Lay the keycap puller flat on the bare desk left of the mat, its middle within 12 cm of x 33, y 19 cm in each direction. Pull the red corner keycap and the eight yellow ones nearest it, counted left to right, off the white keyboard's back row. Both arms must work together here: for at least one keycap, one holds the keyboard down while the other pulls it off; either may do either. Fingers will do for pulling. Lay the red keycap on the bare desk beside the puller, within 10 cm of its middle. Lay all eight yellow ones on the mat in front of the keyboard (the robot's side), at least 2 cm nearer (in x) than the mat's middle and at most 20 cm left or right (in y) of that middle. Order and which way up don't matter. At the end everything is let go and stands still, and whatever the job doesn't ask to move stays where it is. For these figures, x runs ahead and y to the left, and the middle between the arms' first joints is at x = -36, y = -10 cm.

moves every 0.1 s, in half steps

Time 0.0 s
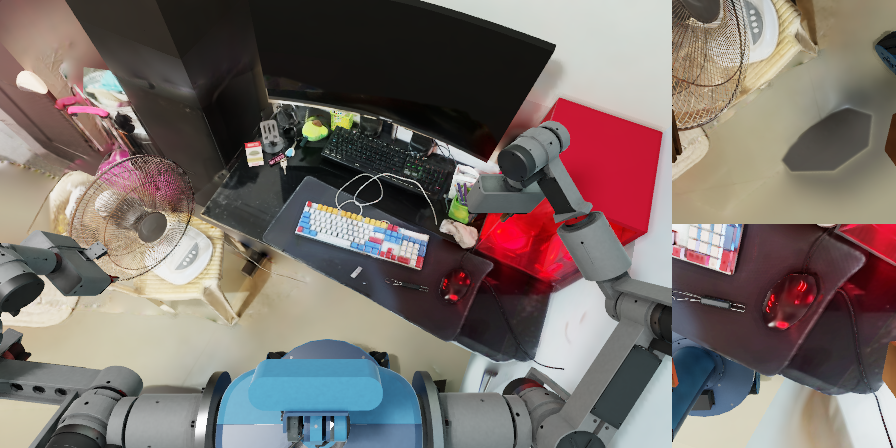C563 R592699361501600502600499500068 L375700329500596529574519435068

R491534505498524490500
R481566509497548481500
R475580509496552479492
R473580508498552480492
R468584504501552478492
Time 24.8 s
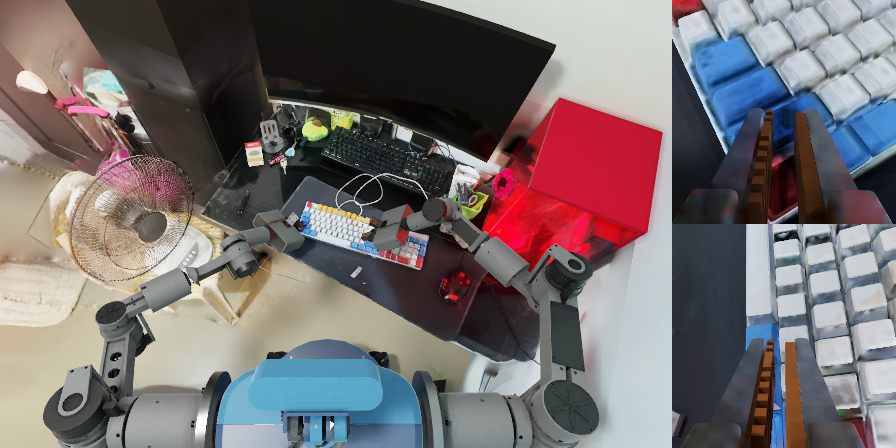C563 R525770381430572507533523591004 L477776394555567551568500427007

R503504473498490495500
R504502486
hold
hold
hold
hold
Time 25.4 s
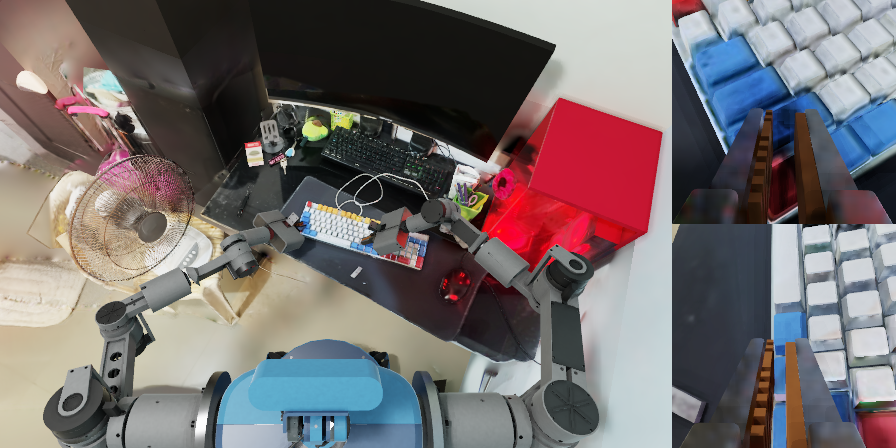C563 R525771378431572504530524592004 L477776394555567551568500427007

R496496531503510503517
R492494560503520508517
R489494567503524508506
R489492567503524508500
R491492566503522508500
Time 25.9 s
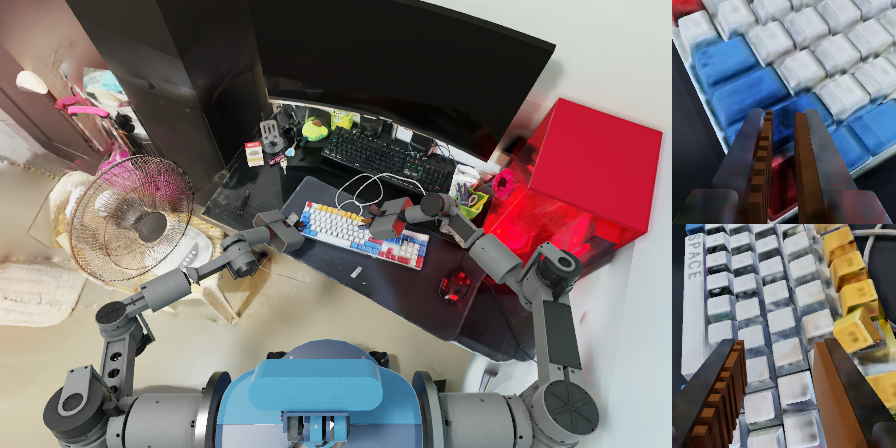C563 R523769394429568520546523586022 L477776394555567551568500427007

R489494565503522508500
R491506546502514505500
R493518525501508503500
R494520508
R497518501
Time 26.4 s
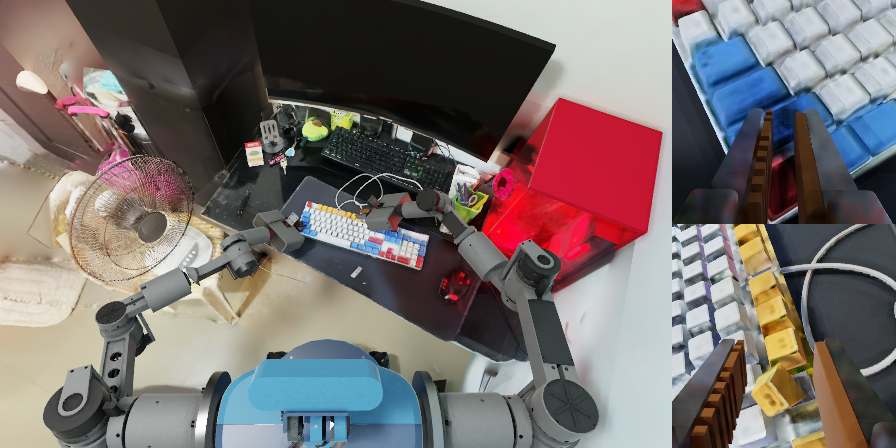C563 R522771403430565528554523581022 L477776394555567551568500427007

R500510500
hold
hold
hold
R488494502504502506500
R478486506507504514500
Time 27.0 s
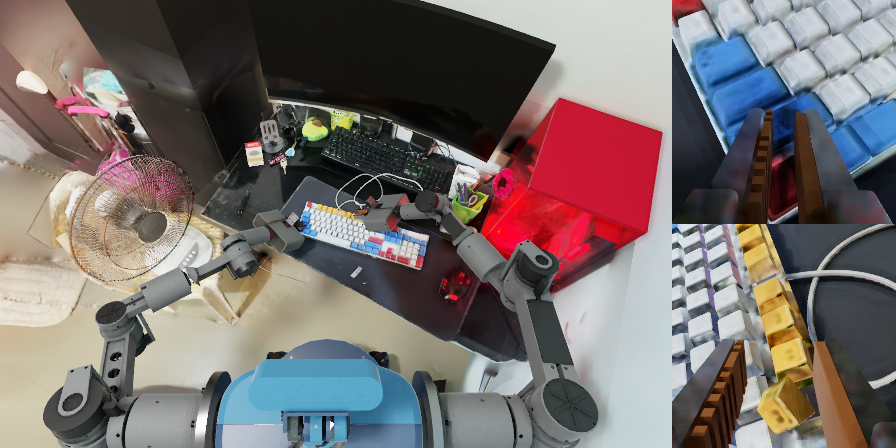C563 R520771403427562529553523581022 L477776394555567551568500427007

R482492506508504512500
R487500505505502509500
R495508502
R496512500
R498508499
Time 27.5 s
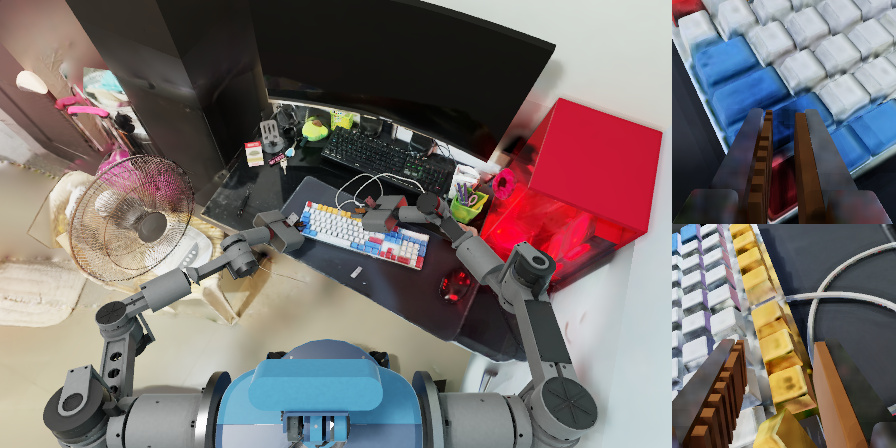C563 R518772404425557533553523581022 L477776394555567551568500427007

hold
hold
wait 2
R500506500500500500505
R500512500500500500505
R500516500
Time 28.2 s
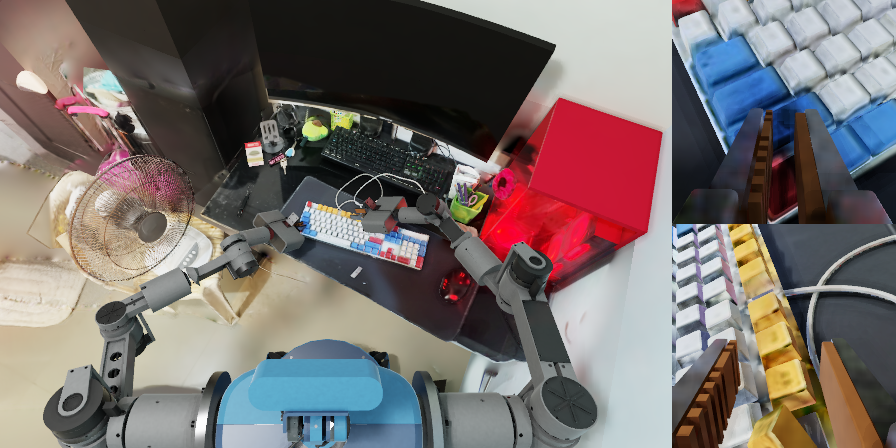C563 R518774404425557533553523581026 L477776394555567551568500427007

R500516500
R498512499
R498506499
R498502499500500500480
R498502499500500500480
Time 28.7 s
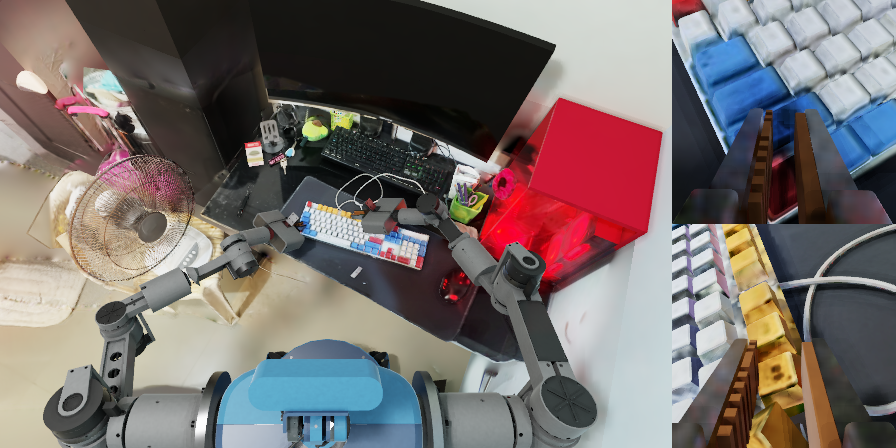C563 R518775404425557533554524581013 L477776394555566551568500427007

R500500500503500499493
hold
hold
hold
hold
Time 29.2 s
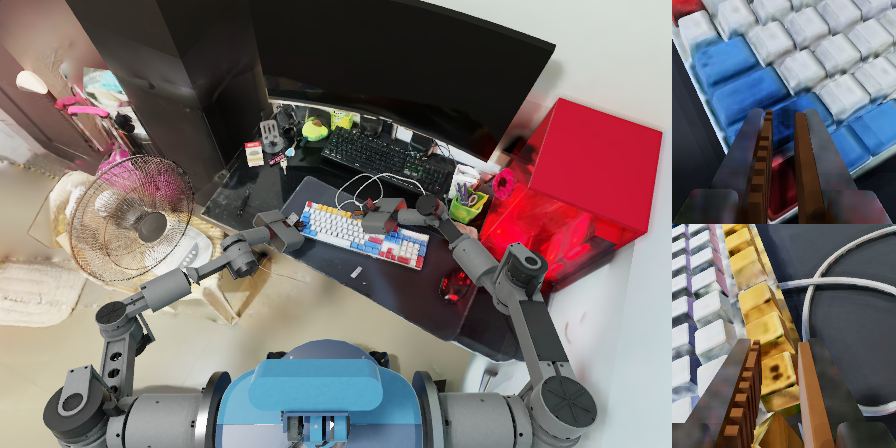C563 R518775404425557533554523581012 L477776394555566551568500427007

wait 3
R500488500
R500474500
R501464472503494499490
R506462446506488496490
R512482411511478494490
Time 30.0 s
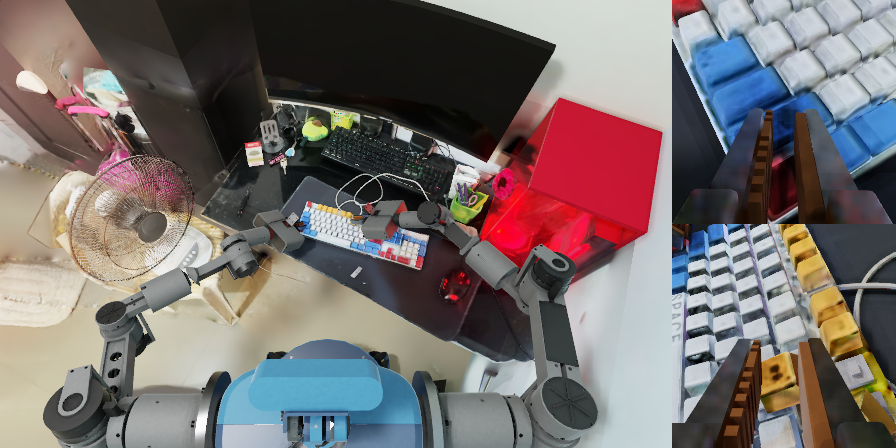C563 R517769394423557528547521586012 L477776394555566551568500427007

R514500386514472493490
R515516384513474495490
R513522393511478494490
R511538420506488496490
R508552445503494499490
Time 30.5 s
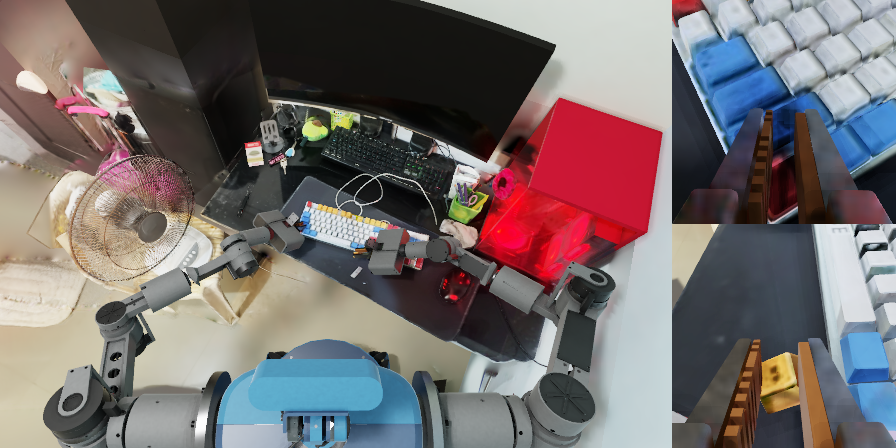C563 R519775368421559519531510595012 L477776394555566551568500427007

R504546469
R501532487
R500516496500502500514
R499504497500500500509
hold
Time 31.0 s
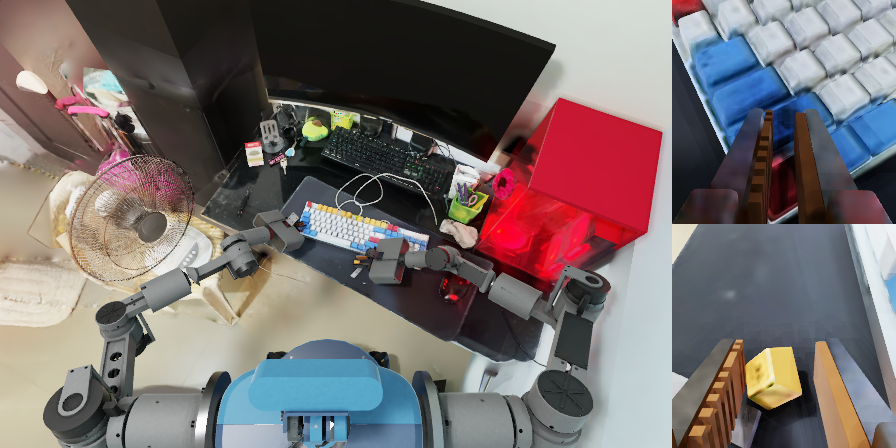C563 R520781365421559519530510595022 L477776394555566551568500427007

hold
hold
hold
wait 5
R499470506500502500500
R500442511
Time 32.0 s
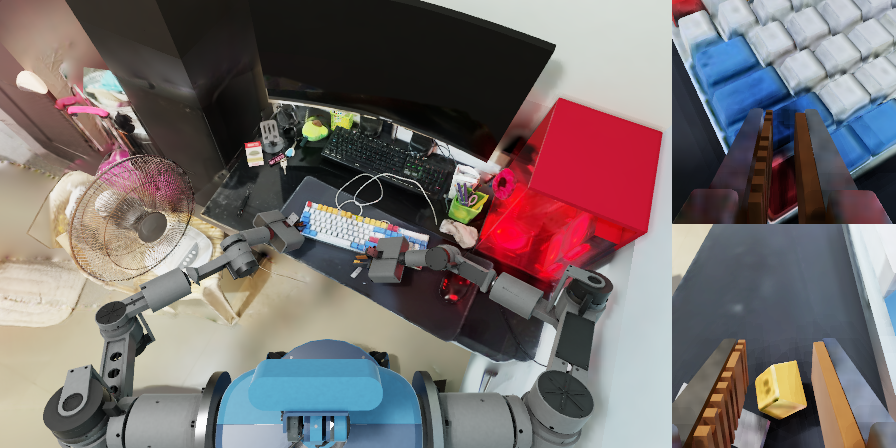C563 R519777366421559519531511595021 L477776394555566551568500427007

R495450552497510503500
R487470590492520503500
R477480603491524505500
R477484605491522505500
R477484605491522505504
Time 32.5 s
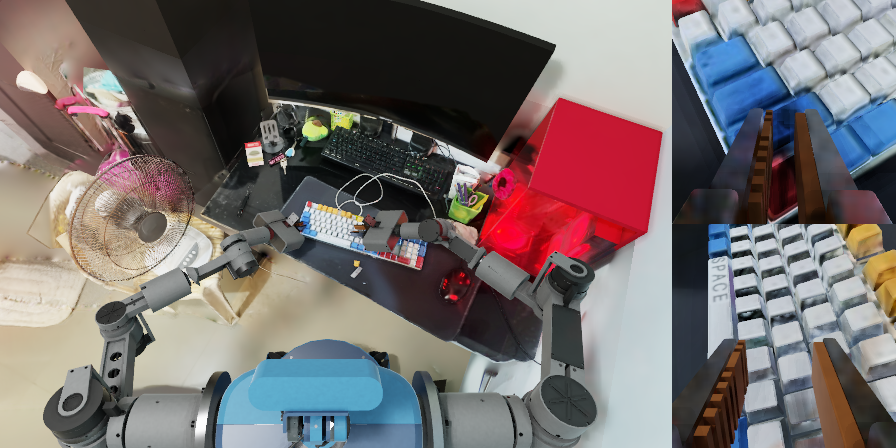C563 R517770391424558530548518586022 L477776394555566551568500427007

R477484605491522505500
R481500575491516505500
R484512543494510504500
R490518518
R493516501
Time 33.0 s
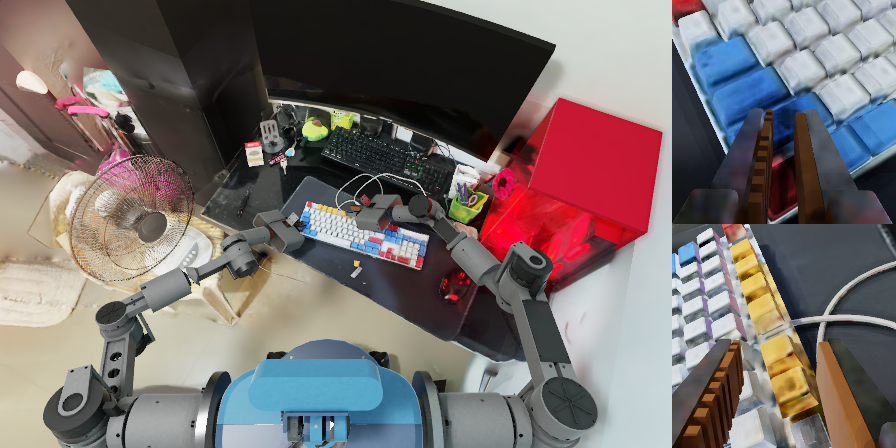C563 R514771405426557536556524579024 L477776394555566551568500427007

R498508499
hold
hold
hold
R498506499
R498514499
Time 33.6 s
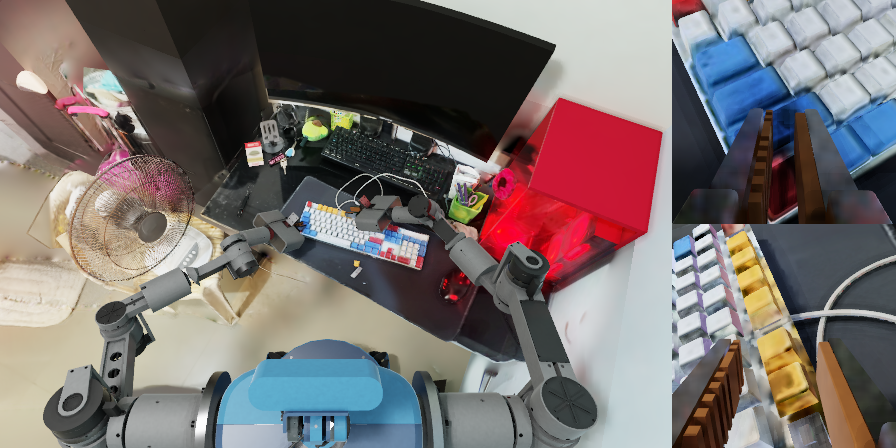C563 R514773405426557536556524579024 L477776394555566551568500427007

R498516499
R498516499
R498512499
R498508499
R500502500500500500483
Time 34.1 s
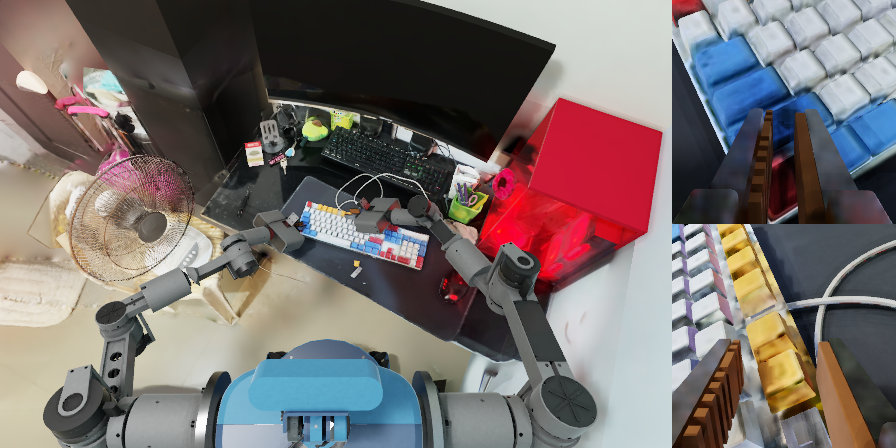C563 R514775405426557536557524579019 L477776394555566551568500427007

R500500500500500500483
R499500497503500499494
hold
hold
hold
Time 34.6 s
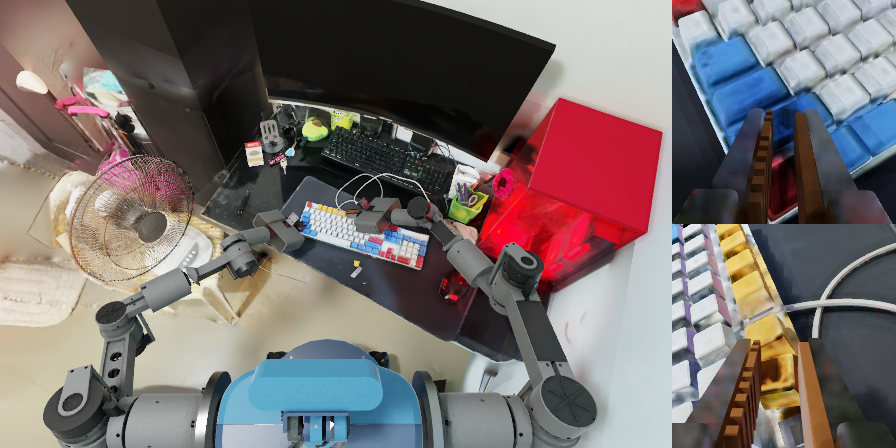C563 R514775406426557537557523579012 L477776394555566551568500427007

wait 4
R500490500
R498480499
R499466487500496500490
R504454476501492498490
R504476434502482496490
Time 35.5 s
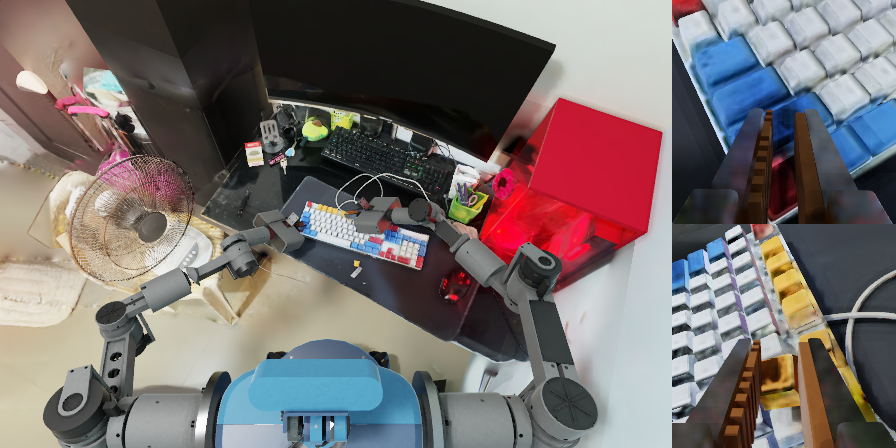C563 R513768399425557532552523582012 L477776394555566551568500427007

R506500405505474493490
R509510393505472493490
R508510395504472495490
R507520407504478495490
R506528420502484494490
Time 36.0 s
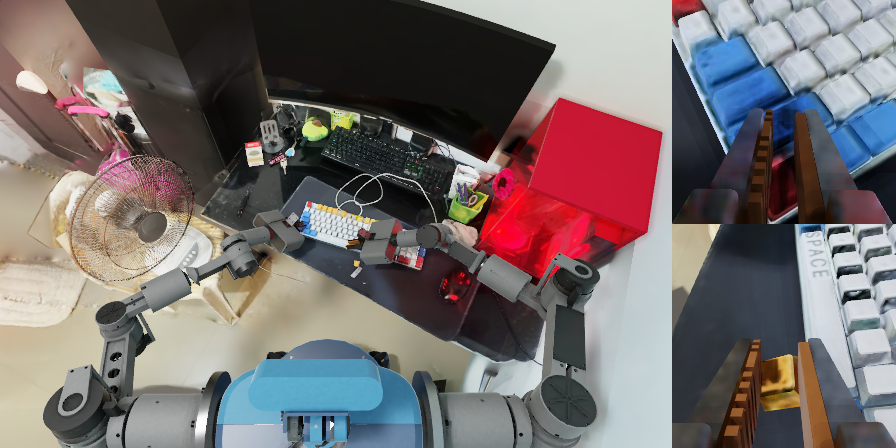C563 R513771373422560516532517593012 L477776394555566551568500427007

R504540441501492498490
R501550461
R502540479
R501526494
R500512500500500500514
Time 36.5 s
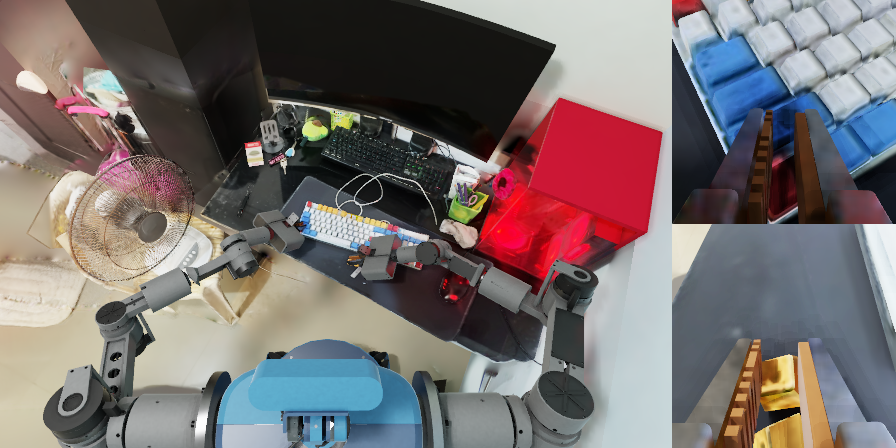C563 R514780366422561515531517594015 L477776394555566551568500427007

R498502499500498500509
hold
hold
hold
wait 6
R500470504500502500500
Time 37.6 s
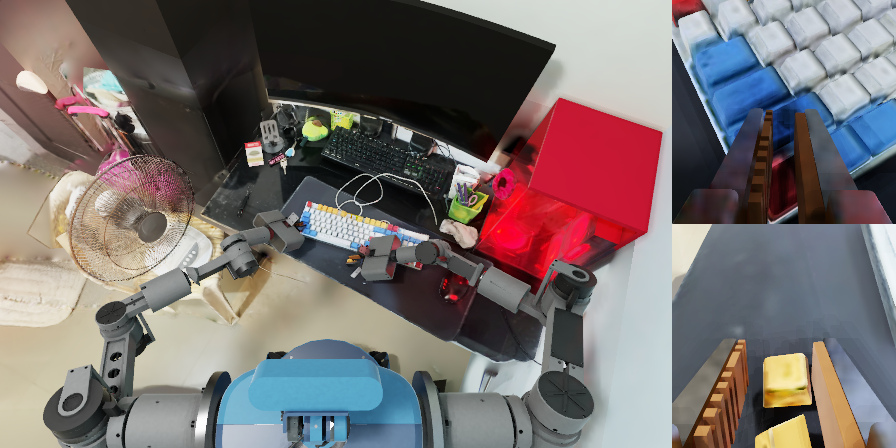C563 R514780366422561514530517594021 L477776394555566551568500427007

R500440511
R496450555501512503500
R491470592499524506500
R486480605499526508500
R484484608498526510500
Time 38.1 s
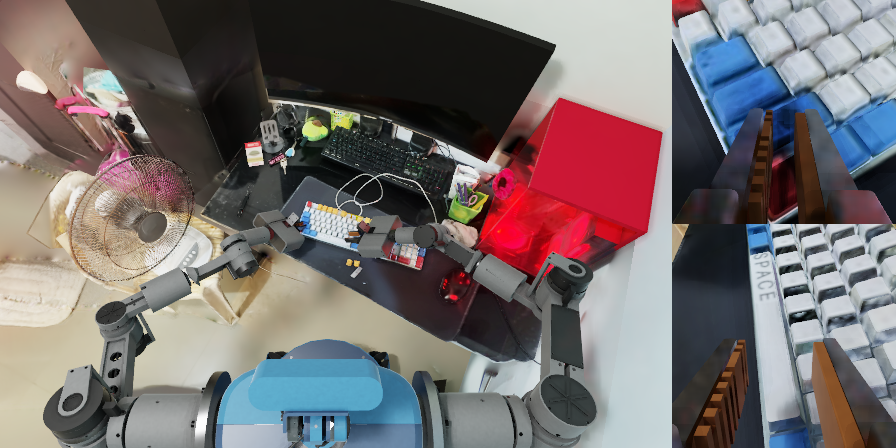C563 R513771385423558527545520587021 L477776394555566551568500427007

R482484608498528510504
R482486608499528508500
R485500576499518506500
R487514545500510504500
R491518520498506504500
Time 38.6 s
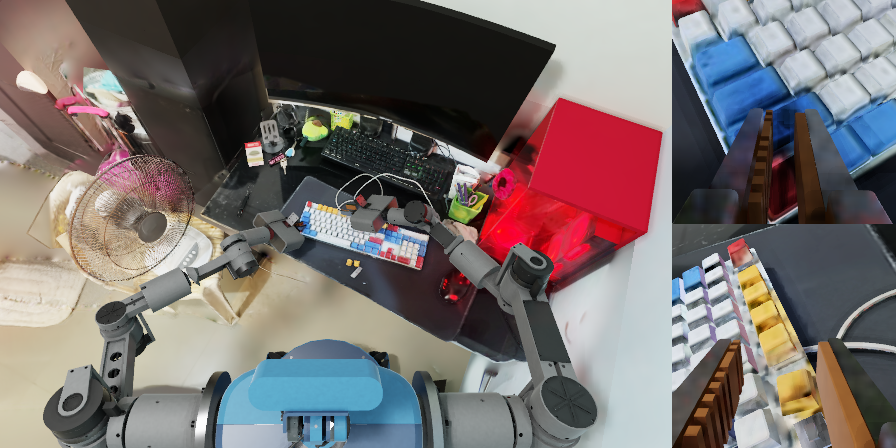C563 R510770406425553541559523578024 L477776394555566551568500427007

R494516504
R498510499
hold
hold
hold
R500506500
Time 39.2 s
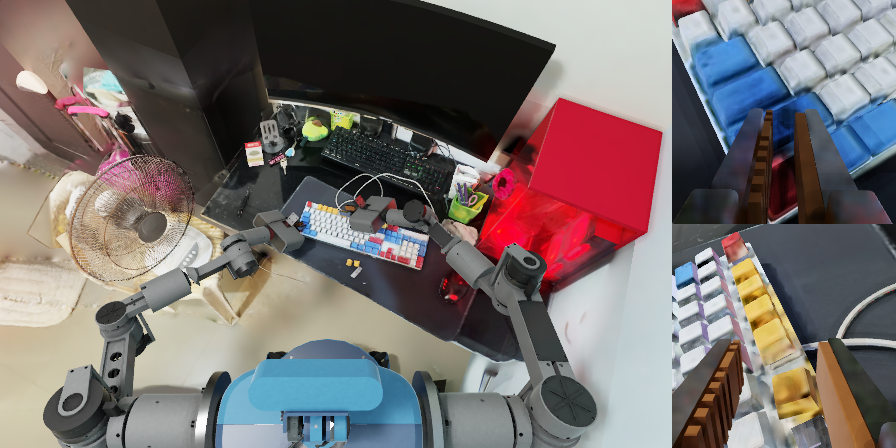C563 R510772407425553541559524577024 L477776394555566551568500427007

R500512500
R500516500
R498516499
R499512497
R499506497
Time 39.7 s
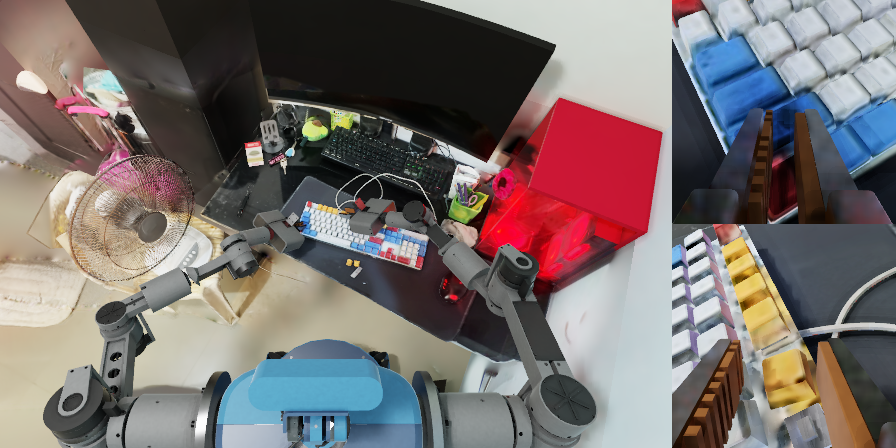C563 R510775406425553540559524577024 L477776394555566551568500427007

R500502500500500500483
R502500501500500500483
R504502502501500498494
R498500499
hold
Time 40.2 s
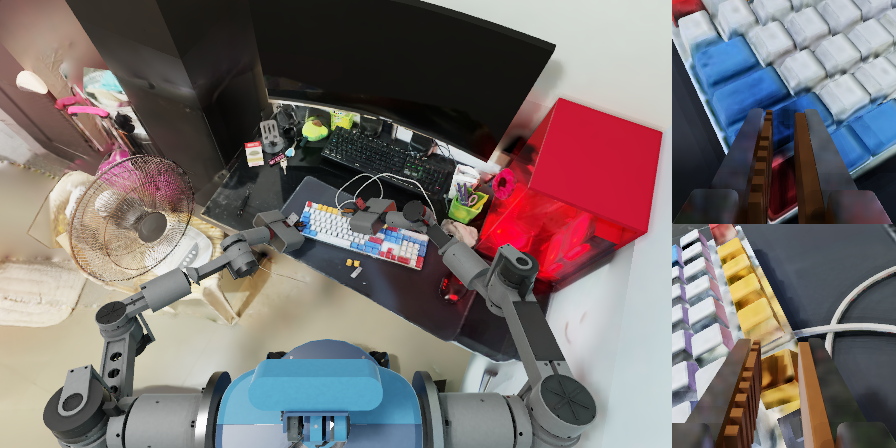C563 R510775407426553541559523577012 L477776394555566551568500427007

hold
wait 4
R500488500
R502476501
R497464477500494500490
R496458455500490500490
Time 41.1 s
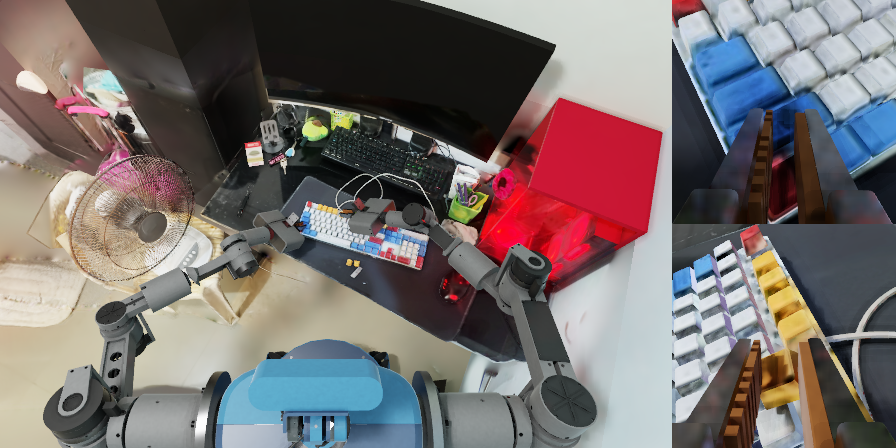C563 R508770402424553537556525579012 L477776394555566551568500427007

R492478418502482501490
R490500391503476499490
R486508381501474498490
R486508381500474500490
R486514390500476500490
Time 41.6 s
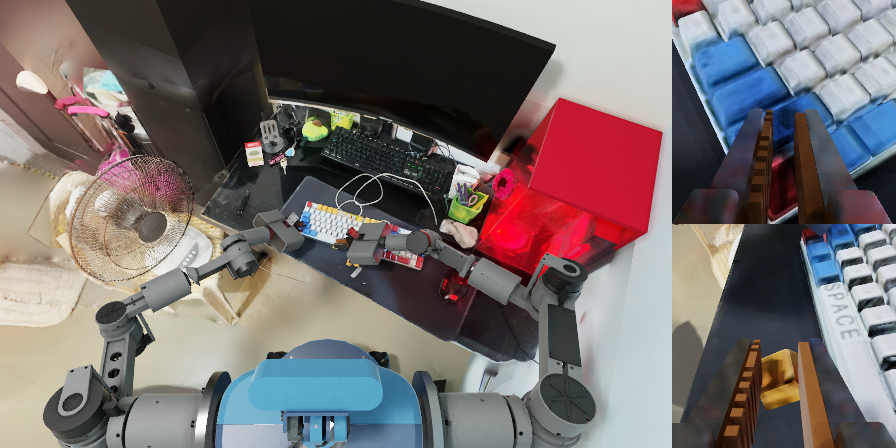C563 R503769373417553520537524590012 L477776394555566551568500427007

R487522399500480500490
R490538426500488500490
R493554449
R497544472
R500530489
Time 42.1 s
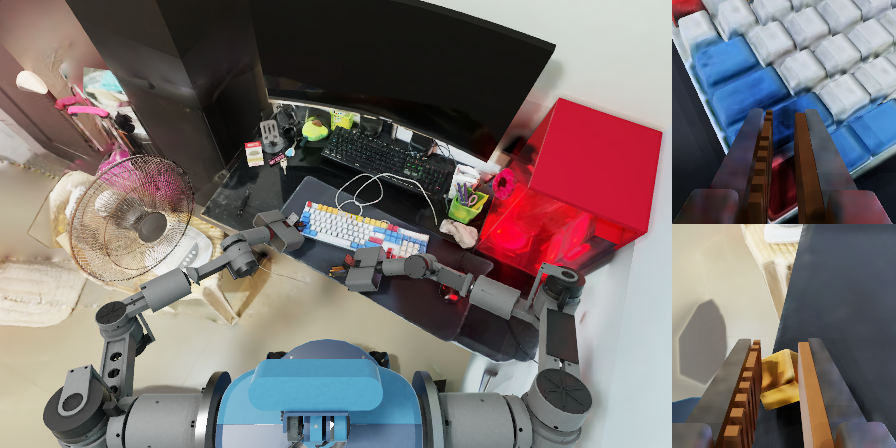C563 R501780357416553513529524593012 L477776394555566551568500427007

R500516500500500500514
R498504499500500500509
hold
hold
hold
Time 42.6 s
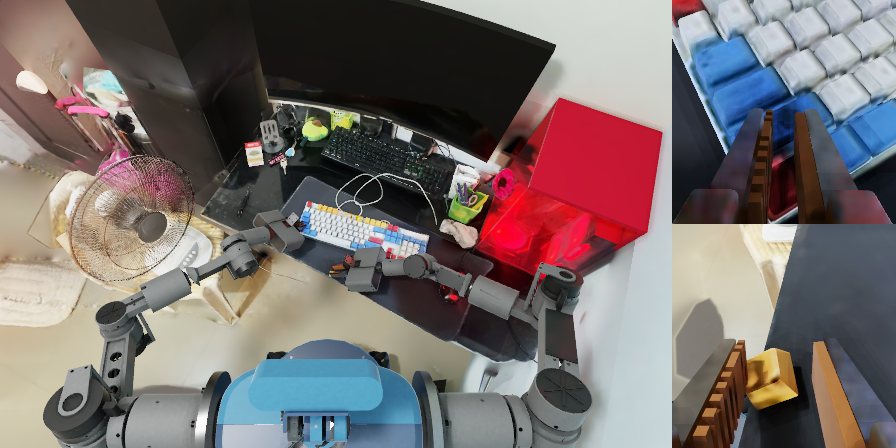C563 R501781357416553513529523593021 L477776394555566551568500427007

hold
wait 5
R500472504
R501442509500502500500
R504452552500512500500
R504472591502520501500
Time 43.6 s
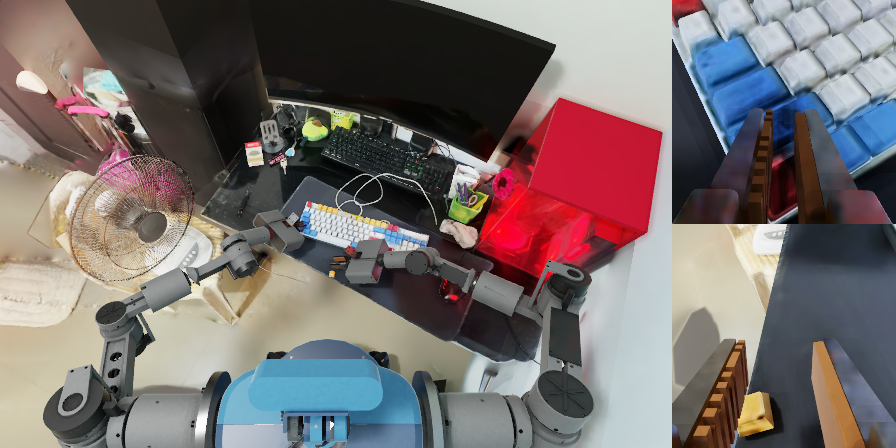C563 R502773365417553518535524590021 L477776394555566551568500427007

R501480605502524501500
R501484605500524500500
R502488603501522498500
R500488607500524500500
R499488604500524500504
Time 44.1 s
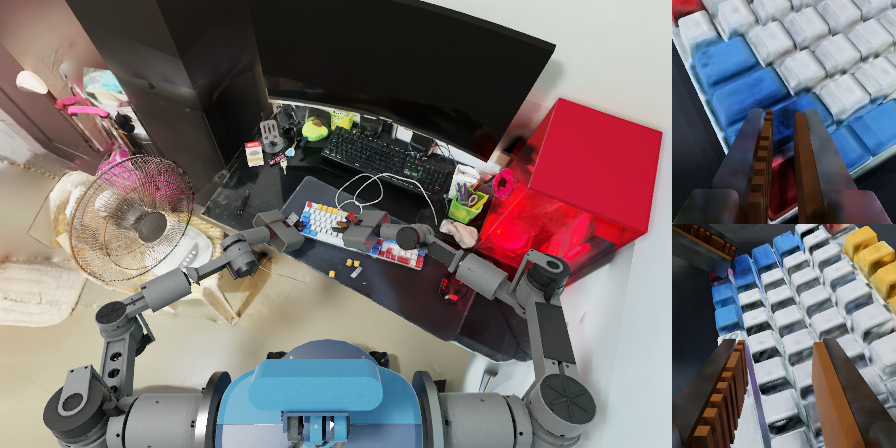C563 R503770394424554537555524580022 L477776394555566551568500427007

R498488606500524500500
R496500575502516501500
R493514541499510502500
R497518518
R495516502
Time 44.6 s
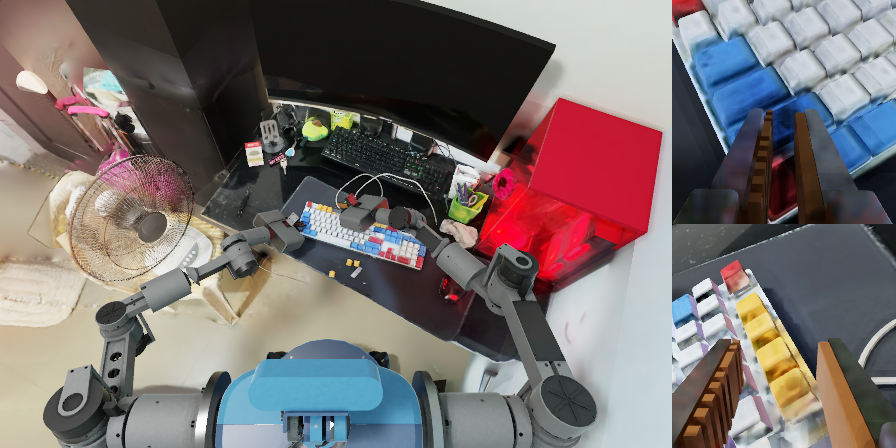C563 R503771409429553546564524573024 L477776394555566551568500427007

R498510499
hold
hold
hold
R498506499
R498512499
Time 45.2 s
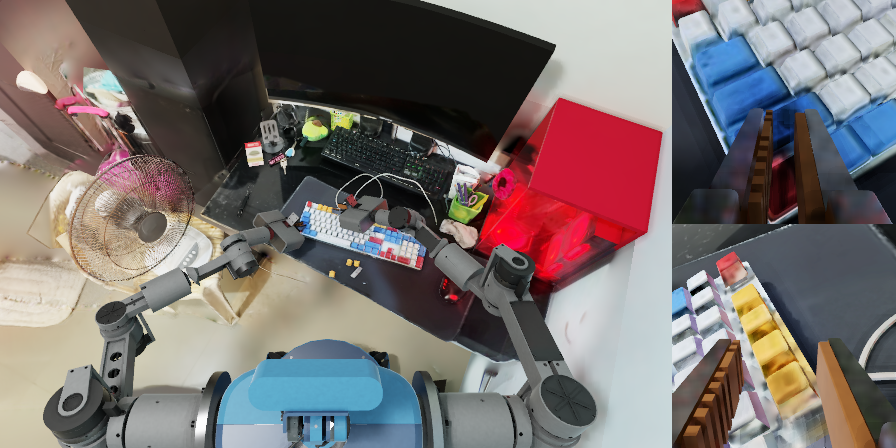C563 R503772409429553546564524573024 L477776394555566551568500427007

R498516499
R498516499
R498512499
R498506499
R498502499500500500483
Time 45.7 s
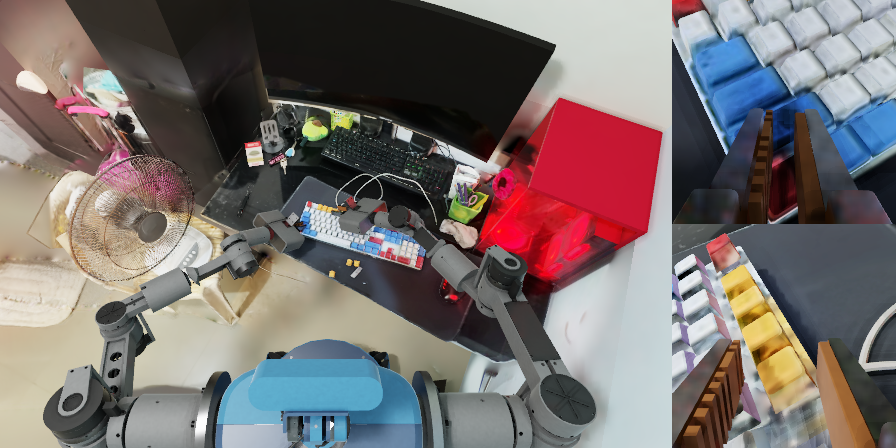C563 R503775409429553546564524573019 L477776394555566551568500427007

R500500500500498500483
R500500500500498500494
R497500497500500500495
R499500497500500500495
hold
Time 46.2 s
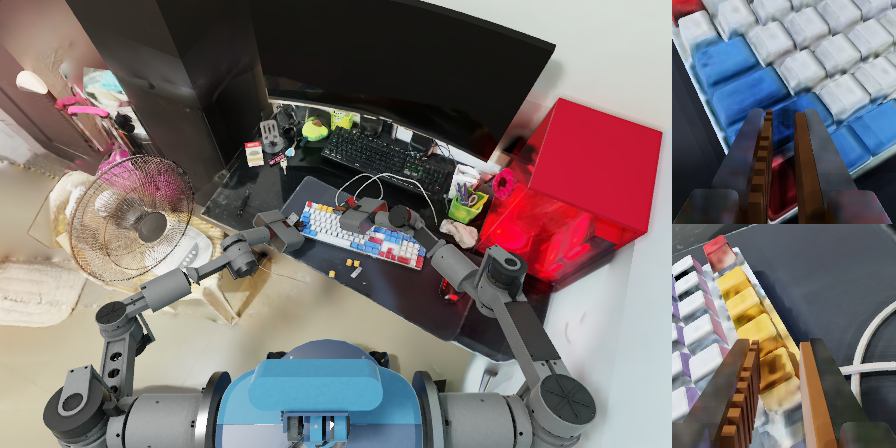C563 R504775409429553546564523573013 L477776394555566551568500427007

hold
hold
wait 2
R500490500
R500480500
R503466484501494498490
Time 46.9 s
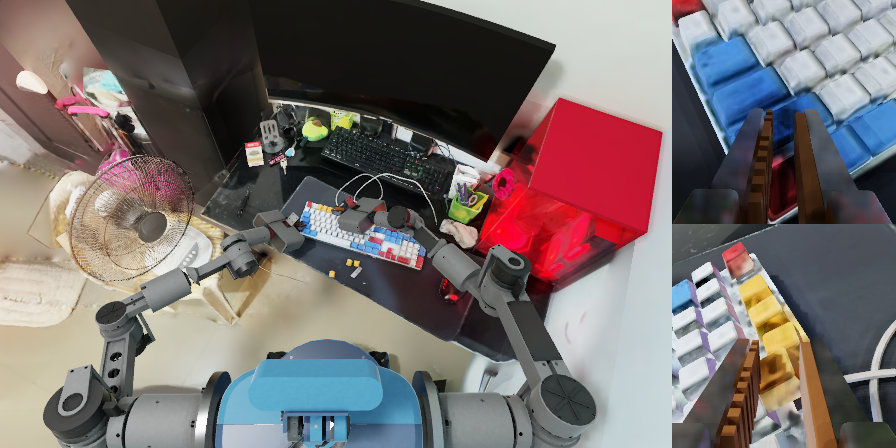C563 R502773407428553544563524574013 L477776394555566551568500427007

R506456470503490497490
R514476432506476492490
R521500400507466490490
R523510390505464489490
R520512391505464489490 L500500500
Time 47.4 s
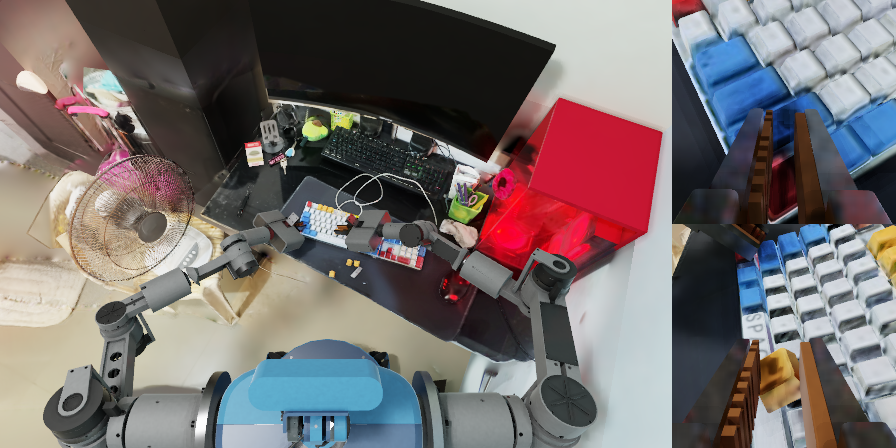C563 R505769384422557527543517589013 L477776394555566551568500427007

R519518404504470491490
R517526414502476494490
R512542437502488496490
R509552458
R505542478
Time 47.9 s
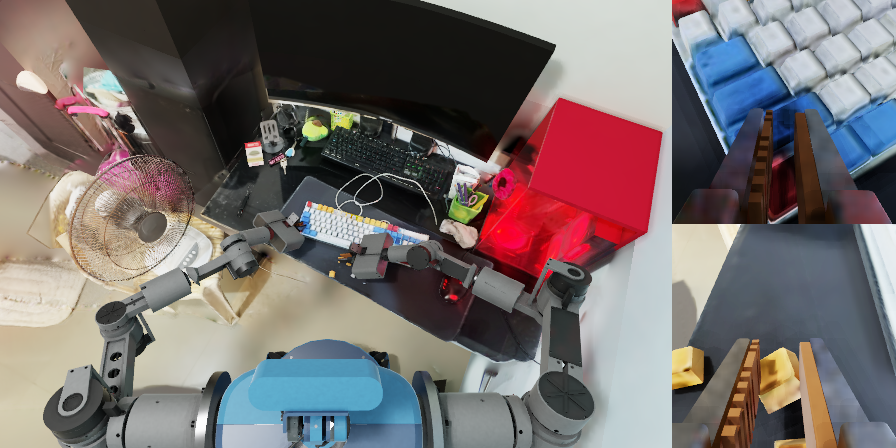C563 R508778366422560517531514594013 L477776394555566551568500427007

R503528493
R503514499500498500514
R500504500500498500508
hold
hold
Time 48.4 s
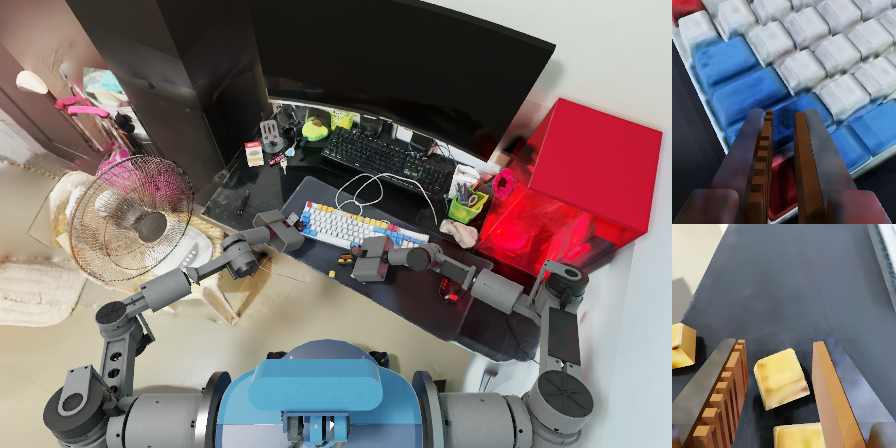C563 R508780366422560517530513594021 L477776394555566551568500427007

hold
hold
hold
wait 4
R499468508500502500500
R498438514501504503500
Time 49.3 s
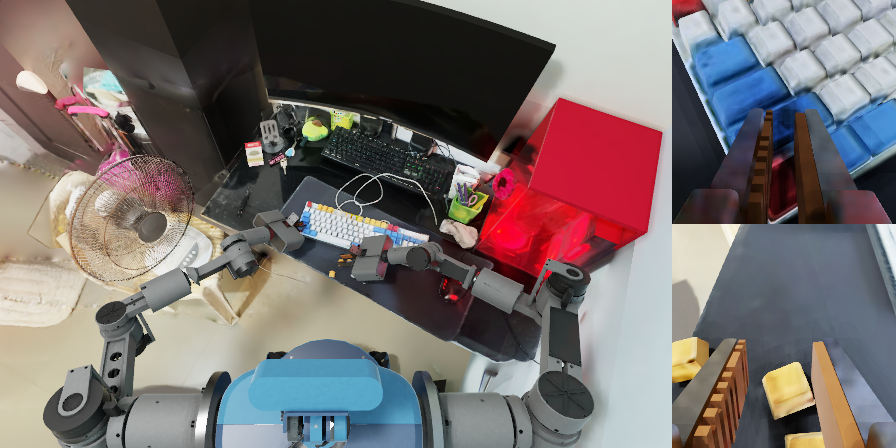C563 R507776366421559517531515594021 L477776394555566551568500427007

R489450561502518510500
R481472601502532516500
R472482610501534518500
R472486612501536518500
R470486611503536519504
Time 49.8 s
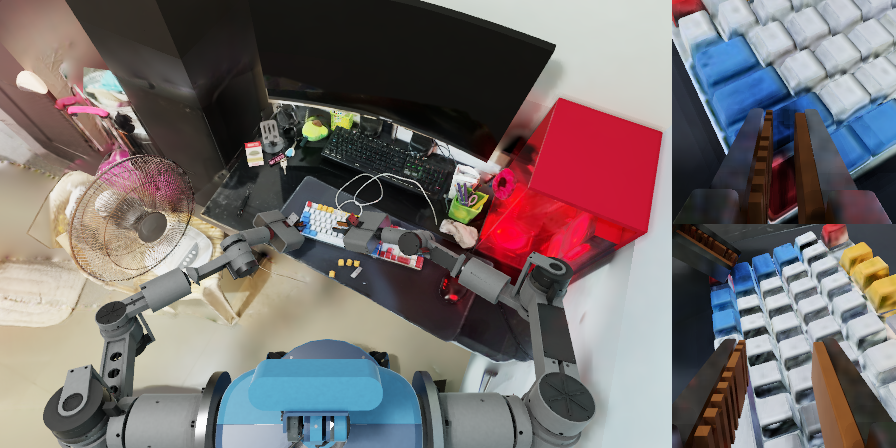C563 R503769394422547542555518582022 L477776394555566551568500427007

R471486607503534519500
R476500581500526515500
R481514549500516511500
R489516521497510507500
R493514501
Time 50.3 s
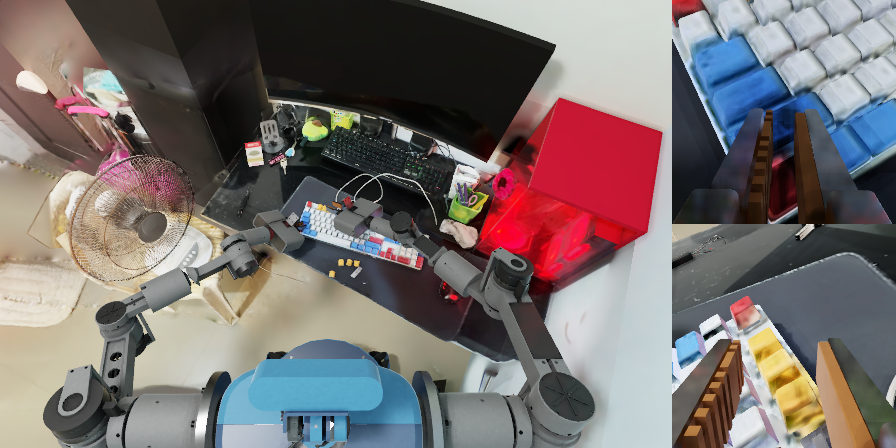C563 R499771410427539556567523571024 L477776394555566551568500427007

R498510499
hold
hold
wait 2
R500506500
R502512501
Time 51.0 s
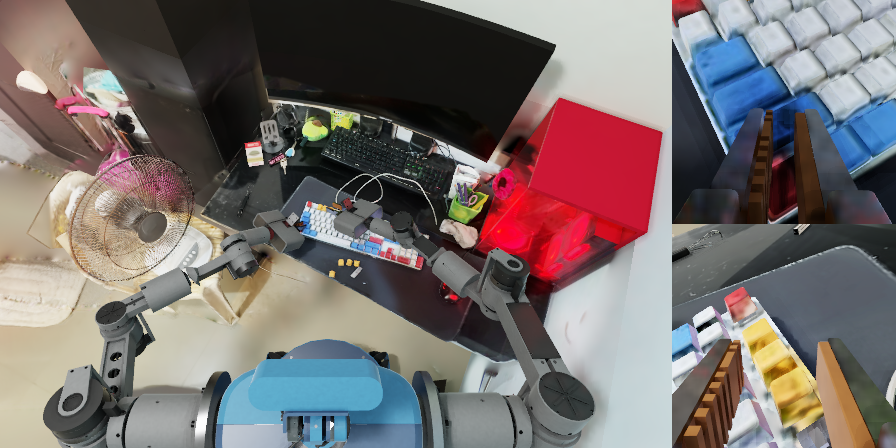C563 R499772410427539556567523571024 L477776394555566551568500427007

R500516500
R500518500
R498512499
R498506499
R498502499500500500483
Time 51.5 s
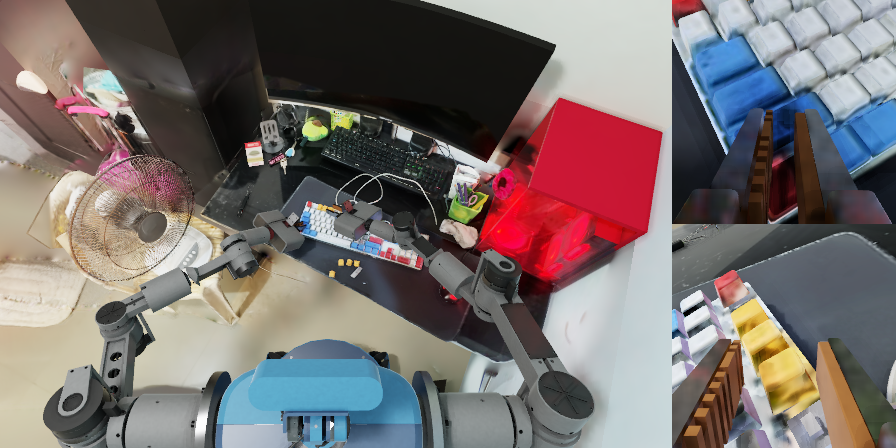C563 R499775410427539556567524570018 L477776394555566551568500427007

R500500500500498500483
R497500497500498500495
R497498497
hold
hold
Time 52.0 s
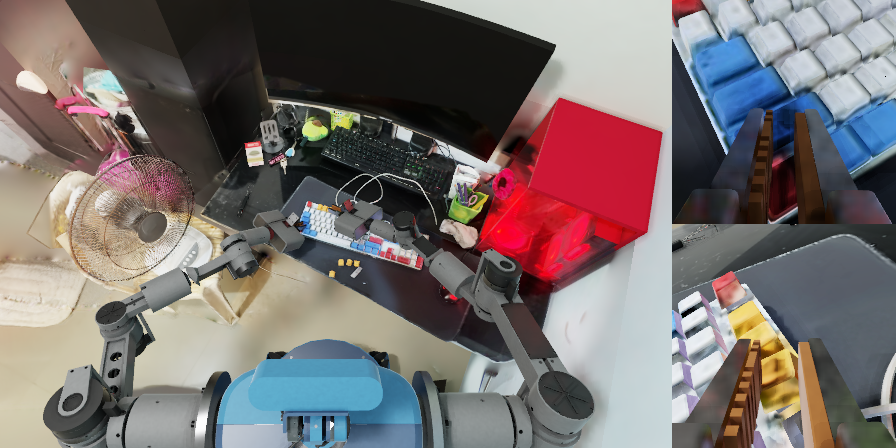C563 R499775410427539556567523571012 L477776394555566551568500427007

hold
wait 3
R498490499
R500480500
R503466484502494496490
R505456467503488493490
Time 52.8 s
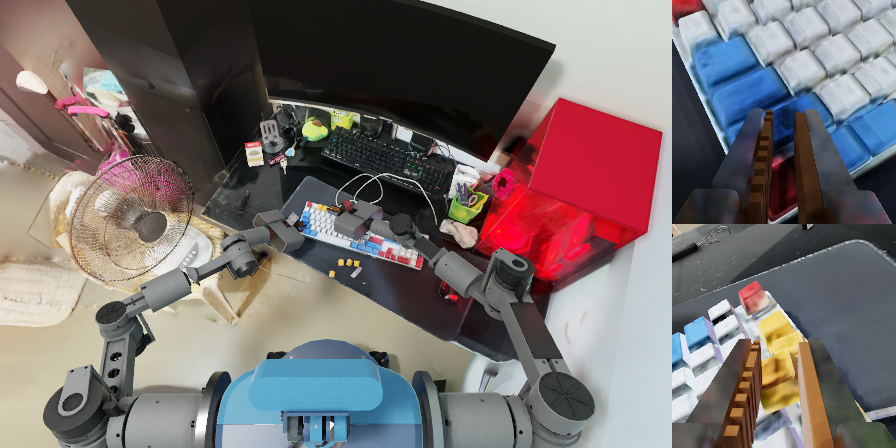C563 R498770406425541552564524573012 L477776394555566551568500427007

R516478433506474485490
R517500400506464481490
R517508390504460480490
R515510389504460480490
R512516401503466484490
